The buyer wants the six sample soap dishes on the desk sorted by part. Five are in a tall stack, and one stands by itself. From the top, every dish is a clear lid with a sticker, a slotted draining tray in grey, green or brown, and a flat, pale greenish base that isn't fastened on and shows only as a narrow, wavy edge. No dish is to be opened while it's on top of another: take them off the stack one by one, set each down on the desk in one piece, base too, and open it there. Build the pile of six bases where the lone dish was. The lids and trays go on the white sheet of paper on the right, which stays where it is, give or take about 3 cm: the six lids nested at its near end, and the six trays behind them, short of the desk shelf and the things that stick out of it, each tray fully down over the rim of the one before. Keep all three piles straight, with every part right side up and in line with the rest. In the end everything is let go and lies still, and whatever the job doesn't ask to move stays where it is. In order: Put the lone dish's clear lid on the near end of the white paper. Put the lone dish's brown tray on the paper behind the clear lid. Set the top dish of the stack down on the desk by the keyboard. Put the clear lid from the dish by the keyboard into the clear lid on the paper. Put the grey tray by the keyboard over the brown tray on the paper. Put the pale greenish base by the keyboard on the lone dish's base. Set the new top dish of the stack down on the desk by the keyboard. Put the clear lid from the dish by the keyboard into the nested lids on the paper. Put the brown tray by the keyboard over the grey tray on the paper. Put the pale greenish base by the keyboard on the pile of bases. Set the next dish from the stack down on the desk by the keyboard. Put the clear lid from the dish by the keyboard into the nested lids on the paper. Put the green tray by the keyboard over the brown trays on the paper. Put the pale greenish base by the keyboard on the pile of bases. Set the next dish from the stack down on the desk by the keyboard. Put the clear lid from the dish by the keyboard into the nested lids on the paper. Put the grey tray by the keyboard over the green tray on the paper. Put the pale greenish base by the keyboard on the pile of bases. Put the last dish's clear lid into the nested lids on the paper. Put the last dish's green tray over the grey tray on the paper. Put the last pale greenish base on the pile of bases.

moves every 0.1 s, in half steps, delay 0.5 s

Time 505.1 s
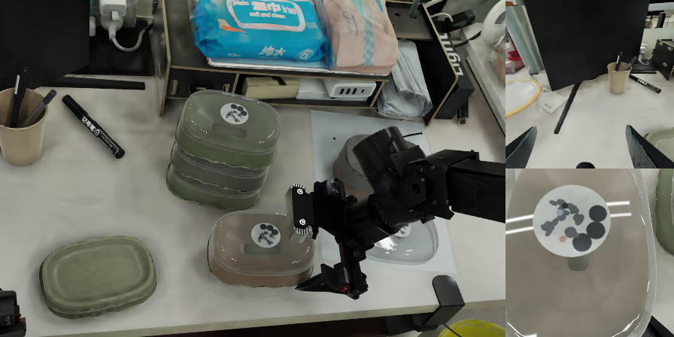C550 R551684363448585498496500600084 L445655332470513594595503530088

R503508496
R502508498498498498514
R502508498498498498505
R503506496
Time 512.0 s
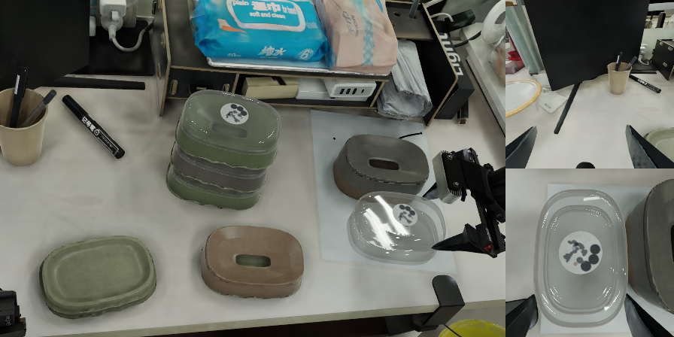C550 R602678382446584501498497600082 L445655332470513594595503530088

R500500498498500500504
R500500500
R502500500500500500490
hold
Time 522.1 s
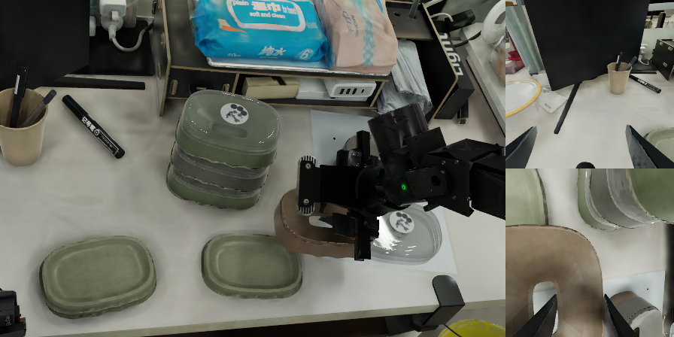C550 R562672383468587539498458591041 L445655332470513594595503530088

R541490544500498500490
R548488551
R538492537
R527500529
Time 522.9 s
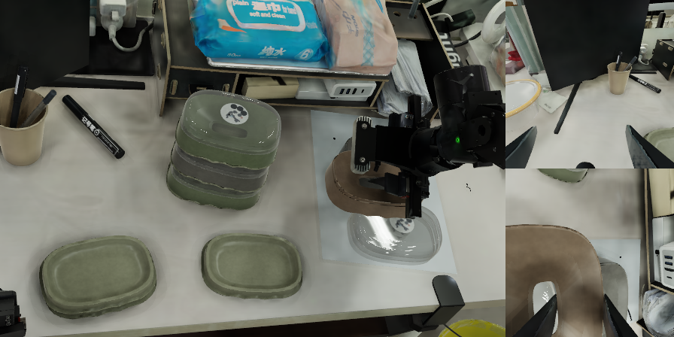C550 R578668398468586540499457590041 L445655332470513594595503530088

R512502514
R510500512
R508500512
R508500512
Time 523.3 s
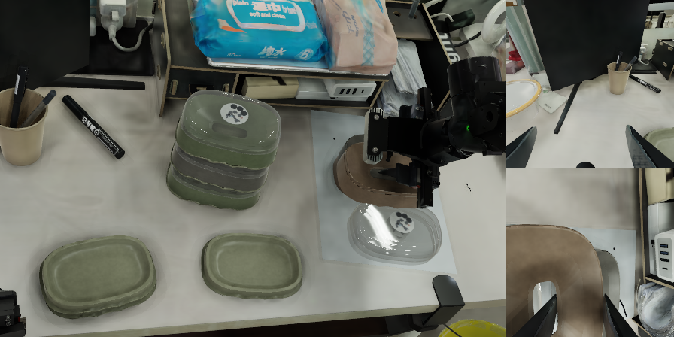C550 R583668403468586540499458591041 L445655332470513594595503530088

R508502512
R505502507
hold
hold
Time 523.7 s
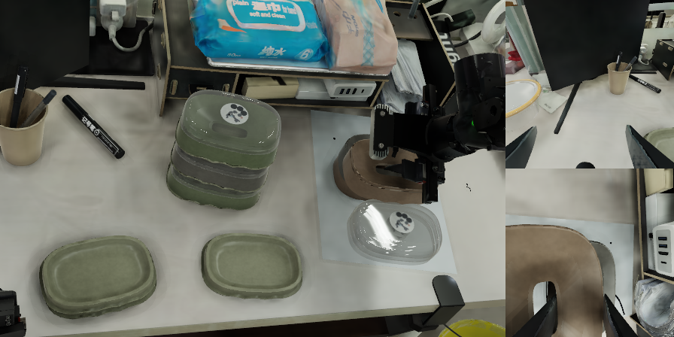C550 R585669405468586539499458591041 L445655332470513594595503530088

hold
hold
hold
hold
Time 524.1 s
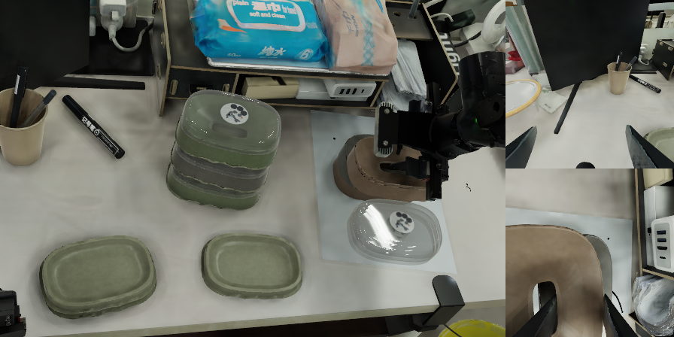C550 R587670407468586539499458591041 L445655332470513594595503530088

hold
R502498513
R504498525502502502490
R504500535
R506500536
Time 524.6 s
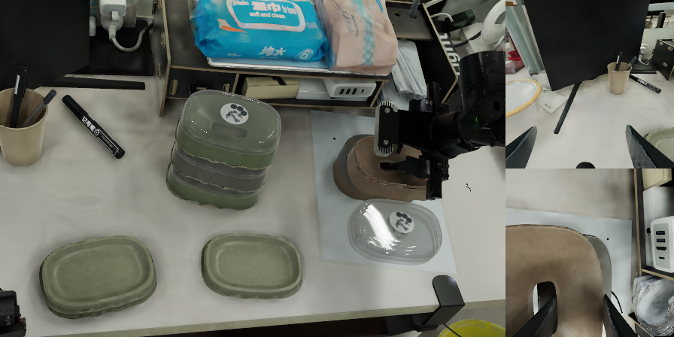C550 R587669407468586539499458591041 L445655332470513594595503530088

R503498531
R501500516
R502504513
R502508513500502502490
R502506513
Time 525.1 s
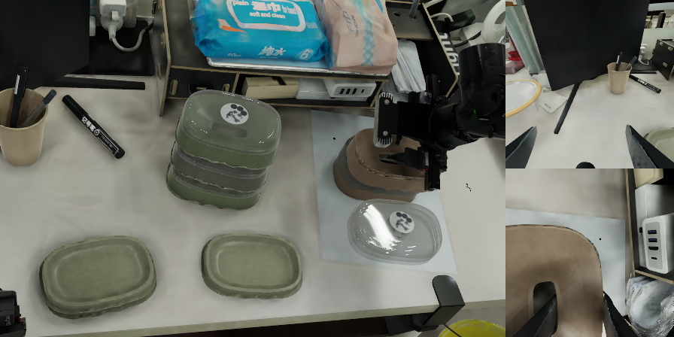C550 R587669412467586540499458591041 L445655332470513594595503530088

R501506508
R501504506
R501508504
R500512502
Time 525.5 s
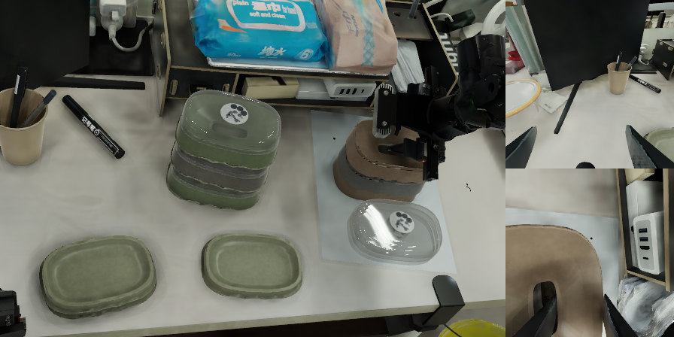C550 R588670416467586540500458591041 L445655332470513594595503530088

R500512500
R500512500
R500508502
R500504502
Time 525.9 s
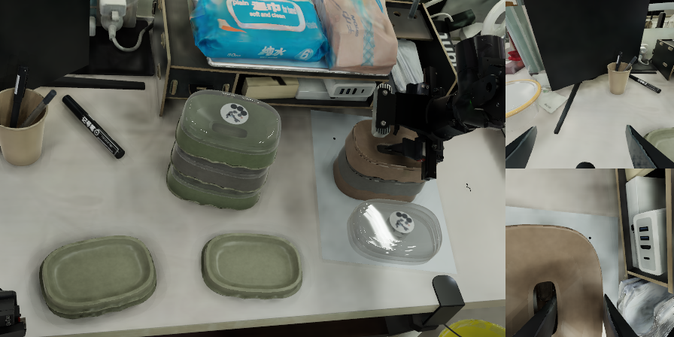C550 R588671417467586540500458591041 L445655332470513594595503530088

hold
hold
R500502500500500500514
R500502500500500500510
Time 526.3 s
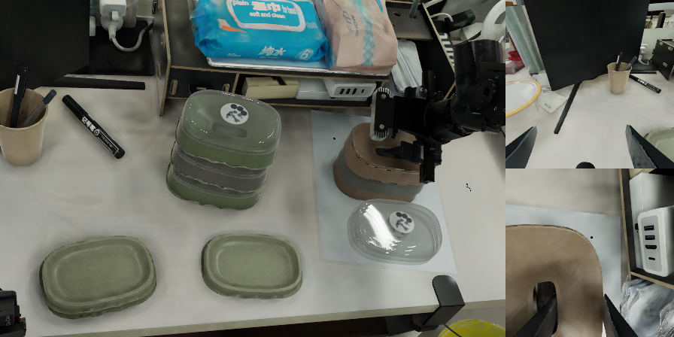C550 R588673417467585540500457590041 L445655332470513594595503530088

R500502500500500500506
hold
hold
hold
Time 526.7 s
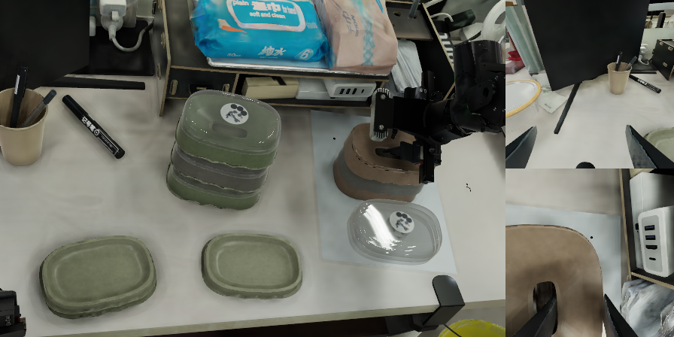C550 R588673417467585540500457590042 L445655332470513594595503530088

R501480496
R500458490
R500436488
R498422487
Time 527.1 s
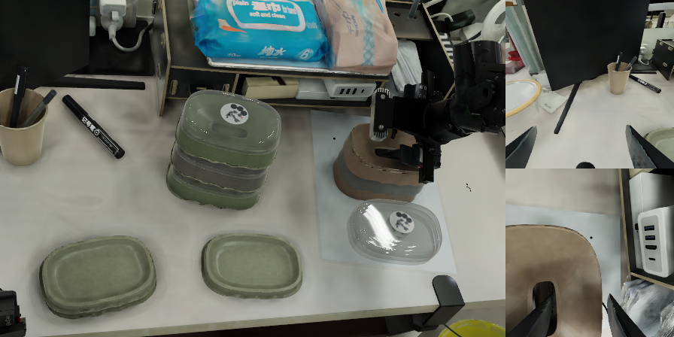C550 R588673417467585540500457590050 L445655332470513594595503530088

R481448466493500503505
R465476443485498506505
R453498431483496507510
R449506428482496509508
R453506433484496509500
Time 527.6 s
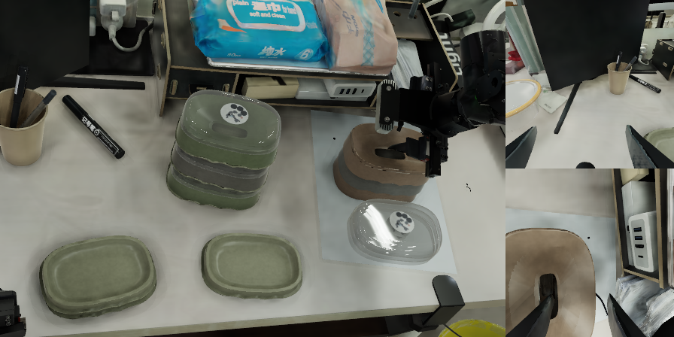C550 R588666416467585540500457590050 L445655332470513594595503530088

R467500454489498506500
R467504454489498506507
R463512445486498508507
R452516437484496509500
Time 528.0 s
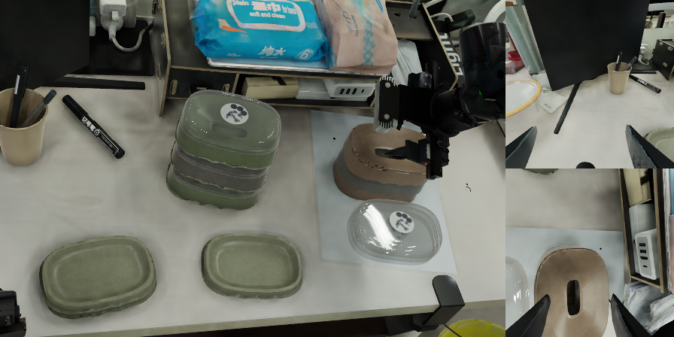C550 R582662407464587533500464593058 L445655332470513594595503530088

R465508455489498506500
R466510460491498507508
R464518451489498506508
R455526442486498508500
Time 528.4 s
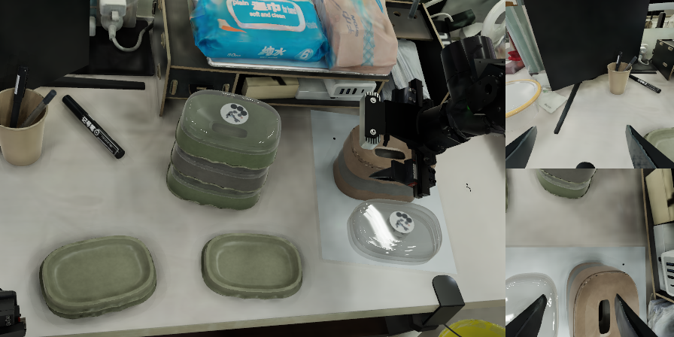C550 R575664397459588525499472596065 L445655332470513594595503530088

R467516458491498507500
R468516462493498507507
R463522457490498509507
R458530448488498508500
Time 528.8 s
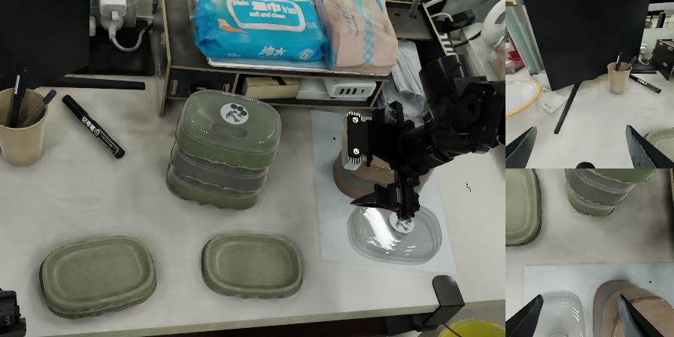C550 R568668387456588517498480598072 L445655332470513594595503530088

R466520460491498507500
R473514469493498507507
R476512474493500507507
R476514472493500505500
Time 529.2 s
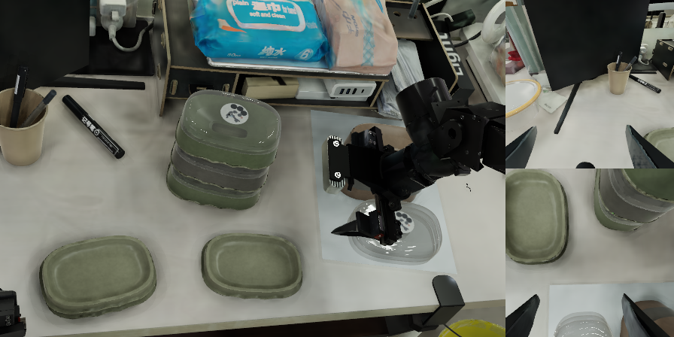C550 R561673378452587510497487599079 L445655332470513594595503530088

R480512476495498503500
R483510481495498503500
R488508486
R490508486495500503500
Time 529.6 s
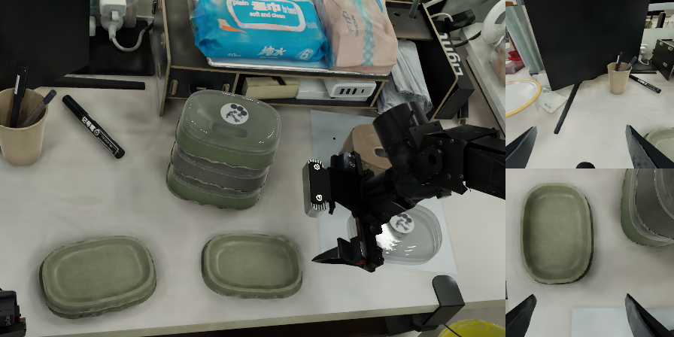C550 R556678371449586503496494600085 L445655332470513594595503530088

R490508486
R488506486
R488506486496498501500
R493504491
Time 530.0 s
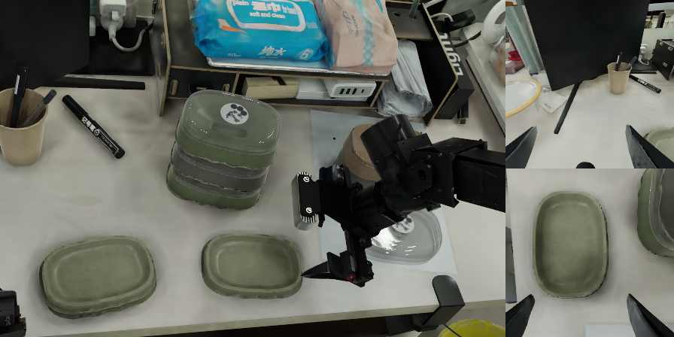C550 R552680367447585501495496600087 L445655332470513594595503530088

R497502495
hold
hold
hold
